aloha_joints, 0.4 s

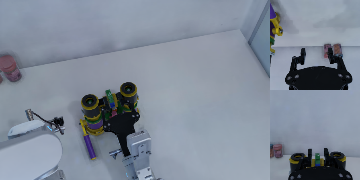R joints 16 13 -49 -86 11 -15 -38, 549 -25 163, 96 15 24, 16 -99 -1, 28. L joints -109 29 127 -96 30 -1 -56, 549 152 111, 59 12 -80, -15 99 3, 49. Camera 205 -3 744, 53 -12 -84, -21 -98 0
[-1.905, 0.508, 2.211, -1.683, 0.527, -0.018, -0.969, 0.70, 0.284, 0.223, -0.861, -1.509, 0.197, -0.261, -0.666, 0.40]

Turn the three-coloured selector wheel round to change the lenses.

[-1.903, 0.509, 2.208, -1.683, 0.529, -0.019, -0.971, 0.71, 0.296, 0.209, -0.862, -1.479, 0.195, -0.275, -0.664, 0.40]
